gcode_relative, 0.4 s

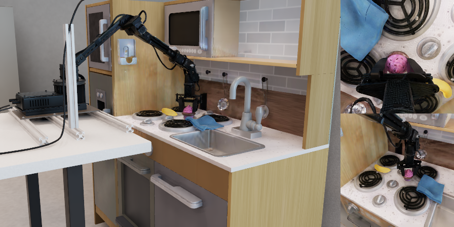R 439 -24 49, 0 1 -100, -59 81 1, 36. Camera -365 -1093 311, 55 81 -21, 83 -56 0

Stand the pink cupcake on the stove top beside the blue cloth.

G91 G1 X0.2 Y-0.2 Z-1.2 A0.3 B-0.6 C0.4 S50.3
